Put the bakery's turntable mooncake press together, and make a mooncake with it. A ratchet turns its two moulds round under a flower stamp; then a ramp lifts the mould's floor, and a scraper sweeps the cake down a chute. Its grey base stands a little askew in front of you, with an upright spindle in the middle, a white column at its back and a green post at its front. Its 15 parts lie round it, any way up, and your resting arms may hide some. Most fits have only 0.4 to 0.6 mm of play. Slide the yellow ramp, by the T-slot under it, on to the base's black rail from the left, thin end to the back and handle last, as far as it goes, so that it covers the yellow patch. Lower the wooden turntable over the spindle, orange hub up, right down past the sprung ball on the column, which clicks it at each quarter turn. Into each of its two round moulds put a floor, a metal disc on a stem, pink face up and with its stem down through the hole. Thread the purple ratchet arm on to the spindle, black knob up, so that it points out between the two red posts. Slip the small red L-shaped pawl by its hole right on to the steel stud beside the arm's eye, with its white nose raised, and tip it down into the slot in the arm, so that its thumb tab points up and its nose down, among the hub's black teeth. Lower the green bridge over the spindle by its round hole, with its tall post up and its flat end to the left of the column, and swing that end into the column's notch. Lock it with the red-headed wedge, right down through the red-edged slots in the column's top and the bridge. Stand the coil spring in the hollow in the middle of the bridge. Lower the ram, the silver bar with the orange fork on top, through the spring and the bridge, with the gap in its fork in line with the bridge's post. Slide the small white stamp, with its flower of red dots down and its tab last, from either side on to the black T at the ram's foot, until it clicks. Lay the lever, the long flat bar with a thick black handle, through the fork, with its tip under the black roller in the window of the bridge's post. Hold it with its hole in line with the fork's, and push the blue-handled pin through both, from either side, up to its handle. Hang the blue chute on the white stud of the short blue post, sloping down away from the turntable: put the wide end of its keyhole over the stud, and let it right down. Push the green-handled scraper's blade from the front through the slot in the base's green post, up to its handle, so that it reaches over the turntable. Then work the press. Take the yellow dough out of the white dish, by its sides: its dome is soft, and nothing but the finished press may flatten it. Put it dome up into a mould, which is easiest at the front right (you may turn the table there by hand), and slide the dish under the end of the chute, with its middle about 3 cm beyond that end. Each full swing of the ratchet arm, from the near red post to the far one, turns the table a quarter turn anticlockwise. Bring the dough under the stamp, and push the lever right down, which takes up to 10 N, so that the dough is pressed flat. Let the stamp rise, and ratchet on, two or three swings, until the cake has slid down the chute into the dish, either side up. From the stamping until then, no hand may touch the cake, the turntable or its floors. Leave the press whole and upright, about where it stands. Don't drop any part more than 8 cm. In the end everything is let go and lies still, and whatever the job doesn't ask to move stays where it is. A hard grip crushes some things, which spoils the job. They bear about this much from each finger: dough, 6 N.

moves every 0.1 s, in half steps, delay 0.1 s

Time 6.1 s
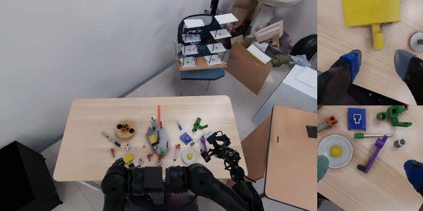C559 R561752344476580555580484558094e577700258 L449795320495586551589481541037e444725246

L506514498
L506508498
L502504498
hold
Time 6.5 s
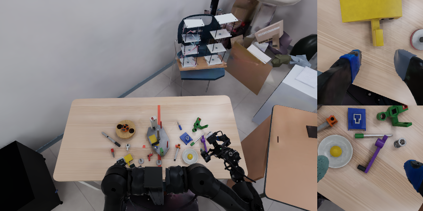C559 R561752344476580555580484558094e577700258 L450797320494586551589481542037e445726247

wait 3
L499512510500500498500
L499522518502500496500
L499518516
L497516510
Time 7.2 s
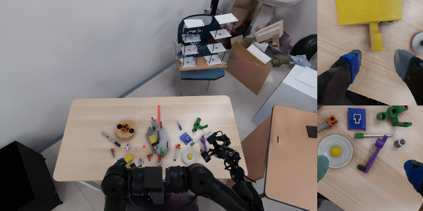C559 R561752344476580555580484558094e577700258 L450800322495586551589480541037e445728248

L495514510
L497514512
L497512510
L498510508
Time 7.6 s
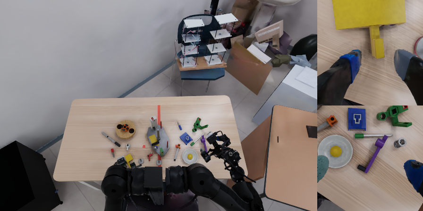C559 R561752344476580555580484558094e577700258 L449803323495586551589480541037e445729251

L498512508
L500510506
L500506506e488504507
L500504504e488502507
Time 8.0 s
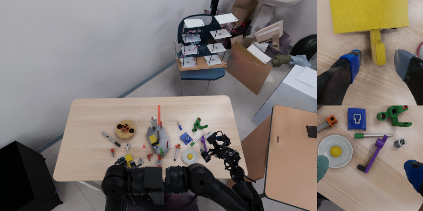C559 R561752344476580555580484558094e577700258 L449805325496586551589479542037e445731252

L496502502500500500463
L496500500500500500463
L496500500500500500479
L498500500498500500489
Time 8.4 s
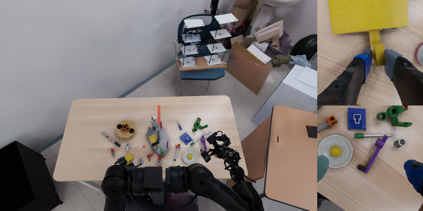C559 R561752344476580555580484558094e577700258 L449805325496585552588479542012e444731253

L496500500498500500489
L498500500500500500489
hold
hold
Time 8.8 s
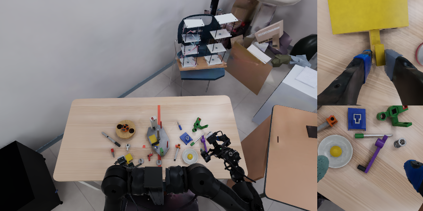C559 R561752344476580555580484558094e577700258 L449805325496585552588479542012e444731253

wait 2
L504472502502504500490
L508442504506508500490
L510446509508506500490
L519452517518514501491
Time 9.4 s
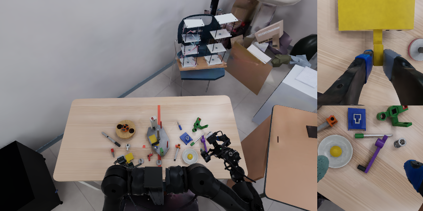C559 R561752344476580555580484558094e577700258 L450800325498585552589478540010e442729251

L531452522526524501491
L541450524532530502491
L541450524532530502491
L541452522530530500491
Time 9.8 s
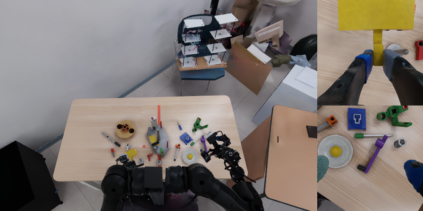C559 R561752344476580555580484558094e577700258 L455792329506575566594474521010e440726248

L541450524530530500491
R474490502503498514493 L543450524532530502491
R446480505506496528493 L543448524532530500491
R434476506508496537488 L543450523530530500491
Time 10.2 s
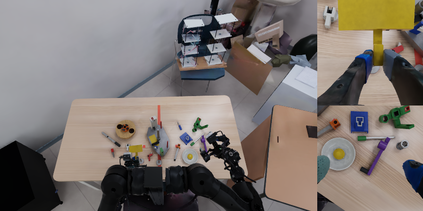C559 R558751344472578556581488558089e577700258 L462783334520561577596473496010e436724248

R432474506510496537491 L541448522532530500491
R434474506510496537488 L545446525532530500491
R432472506510494537492 L543448524532530500491
R431472508510494537489 L543448524532530500491
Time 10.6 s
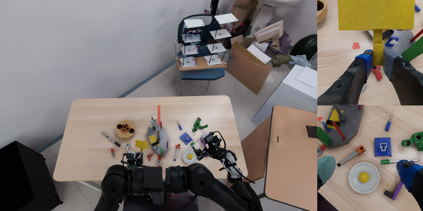C559 R544746344451565558580506560075e576701258 L470775338537545581593476471010e432724251

R431472508510496537492 L541450522532530500491
R431472508510496537488e509502519 L543450521532530500491
R431470508510496537492e511502523 L541450520530530500491
R432474504508492535489 L541448520530530498491
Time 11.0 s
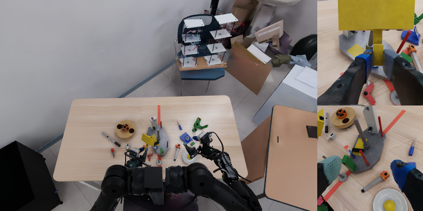C559 R530741345435546560574523563061e577704260 L478766343553529579584485449010e428726256

R432470506510494535492 L541448522532530500491
R439470511510496533488 L539454518530526500491
R449472511510496529492 L533460516524522499491
R459474512509498525495e495526520 L527466512520520499491
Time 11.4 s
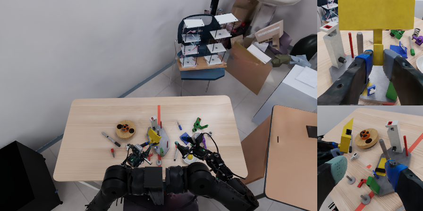C559 R517737345424528558564536567047e577707263 L485757348568514572573496432010e426729263

R477484509505500514500e501510516 L516476507514512499491
R482488507505500510492 L514480505510508499491
R482488507505498510492 L516480503510510499491
R480488505505498512500 L516478505512510499491
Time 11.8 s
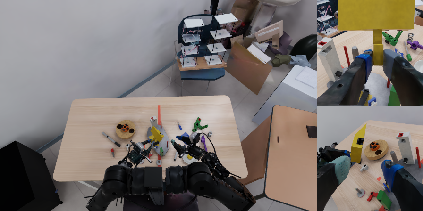C559 R512734346421518558560541569039e576711266 L488754349573509567567502426010e426730267

R484488505505500510500 L514482505512510499491
R484488505503500510500 L512484503510508499491
R486488505503500510500e499508512 L512484503508508498491
R486488505504500508500e501506514 L512482503508508498491
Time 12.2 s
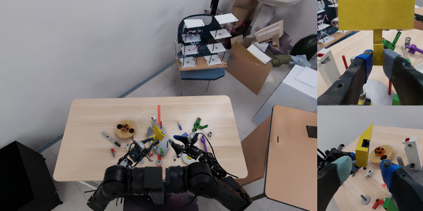C559 R508733347419511558556544570037e575714266 L490751351577505564563506423010e426731269

R488492505504500506500 L512482503508508498491
R494492506 L508488500506504498491
R498494504 L504492498
R498496502 L504492498
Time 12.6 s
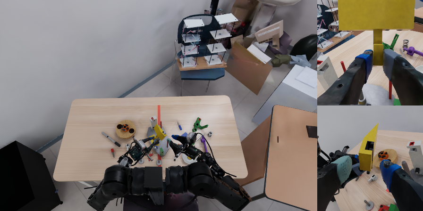C559 R507732347419508558554545570037e574715268 L492750351579504561561509421010e426732271

R498496502 L504492498
R500496502 L504492498
R500494502 L504492498
R500496502 L502494500
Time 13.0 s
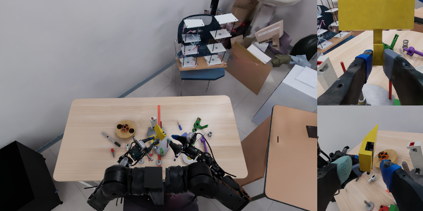C559 R507732347419508558554545571037e574715268 L492750351579503561561509421010e426732271

L502498500
hold
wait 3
R494506500500510502500
R488512499498522506500
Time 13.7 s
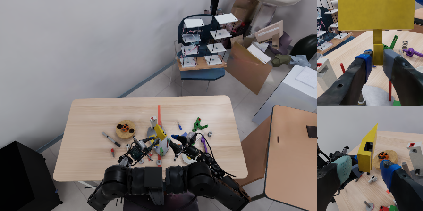C559 R507731347420507559556545570037e573716267 L492749351579503561560509421010e426732271

R482514493495526510500
R483516489495526510500
R482510497496514508500
R484504505496504506500
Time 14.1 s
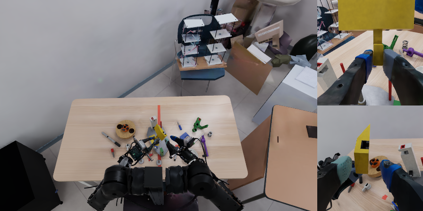C559 R504734347430505571565547560037e567720262 L492749351579503561560509421010e426732271

R487500511
R489500511
R491500510
R491502512
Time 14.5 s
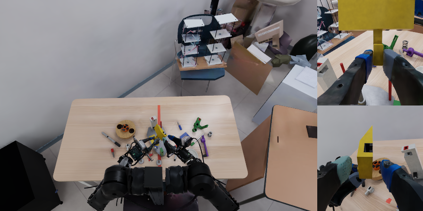C559 R502733349431503572564549559037e565723263 L492749351579503561560509421010e426732271

R491502510
R494502506
R496504504
R498504502498500500471
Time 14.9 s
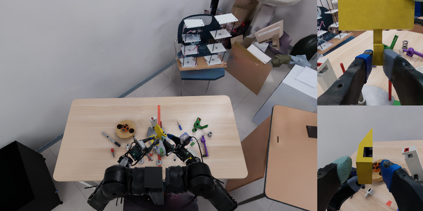C559 R501733351431503572564549559037e564724264 L492749351579503561560509421010e426732271

R498504500498500500471
R498504500498500498485
R500504500498500498491
R500504500498500500491
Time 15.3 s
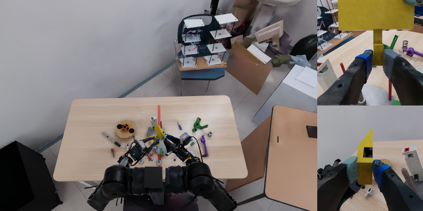C559 R501733351431503572564549559018e564725264 L492749351579503561560509421010e426732271

R500504500500500500491
hold
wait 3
L500498500500500500514
L500498500500500500513
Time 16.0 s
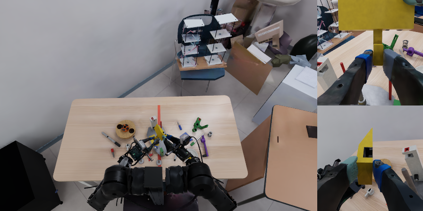C559 R500734351431504572564549559018e563725264 L492749351579503561560509421011e426732271

L500498500500500500509
R500488500 L498506500
R500488500 L498506500
R500492500 L498506500
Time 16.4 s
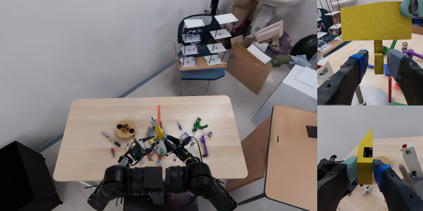C559 R501735351431505572565549558018e563725264 L492748351580502561560510421021e426732271

R500496500 L498504500
hold
hold
hold
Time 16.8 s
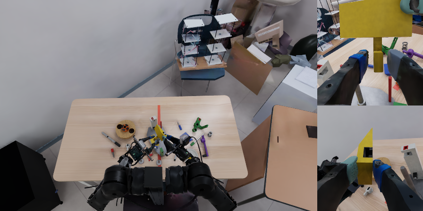C559 R501735351431505572565549559018e563725264 L492748351580502561560509421021e425731271

hold
R498522500488498507490 L479500485500500500507
R494544502475498513490 L460500470500500500507
R492556504471498512490 L440500470500500498500
R492550504473498514490 L431498480500500494500
R494532504481498509490 L447502489
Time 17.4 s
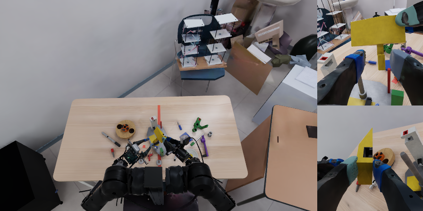C559 R500743351430510570559563550018e562726265 L484748346580500561560508421027e421727267

R494534504481500509490 L446516495498500492500
R494540504479500513490 L438520496499500482500
R494538502481498509490 L444526501499498488500
R496518502492498504490 L492536502499498490500
